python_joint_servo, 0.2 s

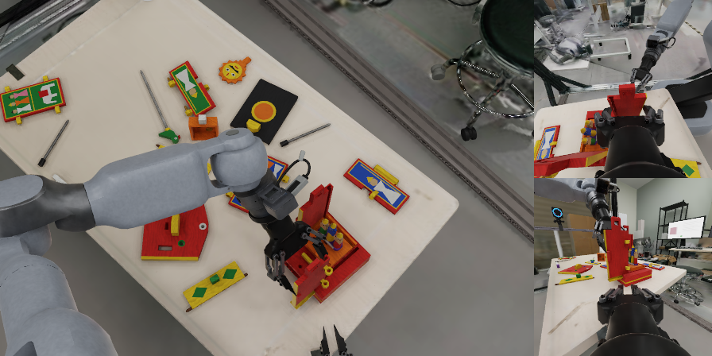R joints -59 64 -23 85 17 13 -12, 378 114 43, 55 81 -21, 83 -56 -1, 20. L joints 42 -31 1 -93 -11 8 70, 400 198 130, 0 -64 -77, -100 2 -2, 80. Camera 106 -6 1335, 28 31 -91, 74 -67 0
right.servo_j([-1.036, 1.116, -0.405, 1.478, 0.292, 0.223, -0.202])
right.gripper.move(0.020)
left.servo_j([0.734, -0.543, 0.025, -1.628, -0.192, 0.143, 1.225])
left.gripper.move(0.080)

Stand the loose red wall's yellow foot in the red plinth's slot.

right.gripper.move(0.019)
left.servo_j([0.703, -0.545, 0.056, -1.611, -0.198, 0.140, 1.222])
left.gripper.move(0.065)
